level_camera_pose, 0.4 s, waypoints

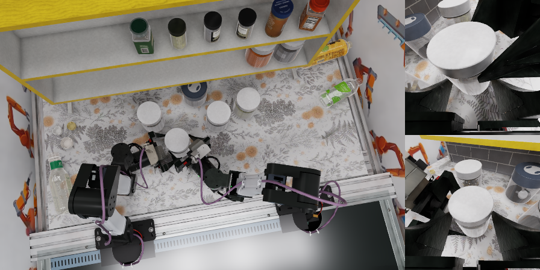R -68 1037 202, -66 7 75, 75 8 65, 82. L -93 1093 206, 90 14 40, 39 12 -91, 83. Camera 1130, 0 98 22, 100 0 0
R483759301434507575575508565082 L477773302590514540539512409083

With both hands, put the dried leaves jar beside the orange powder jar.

R490734295426496567567507574066 L483748296586507550549513414066
